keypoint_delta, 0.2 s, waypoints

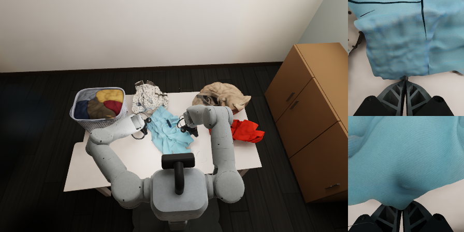R 108 1261 665, 0 100 3, -49 -3 87, 0. L -216 1284 748, 10 90 43, 46 35 -82, 0. Camera 1309, 0 84 54, 100 0 0

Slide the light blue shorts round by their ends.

R500500490498499497500500498 L508503508499497505501496505
